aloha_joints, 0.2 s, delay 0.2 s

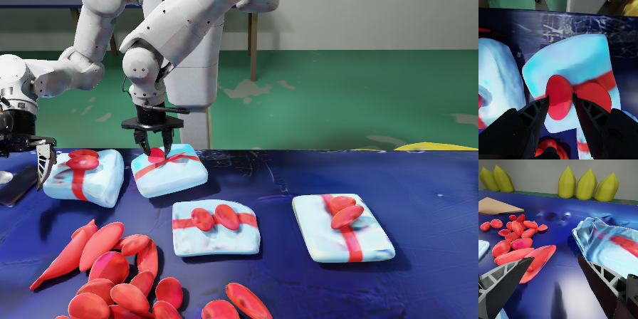R joints -104 -58 107 -118 22 52 22, 465 -297 156, 79 22 -57, 26 -97 -2, 82. L joints 159 90 -143 -109 -19 9 -47, 255 -66 94, 0 -3 -100, -7 100 -3, 39. Camera 968 153 597, -81 0 -59, -1 100 0
[2.782, 1.571, -2.499, -1.905, -0.333, 0.163, -0.822, 0.48, -1.807, -1.016, 1.859, -2.055, 0.390, 0.900, 0.387, 1.00]

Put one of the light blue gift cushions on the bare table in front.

[2.780, 1.600, -2.465, -1.888, -0.345, 0.156, -0.784, 0.00, -1.807, -1.016, 1.859, -2.055, 0.390, 0.900, 0.387, 1.00]
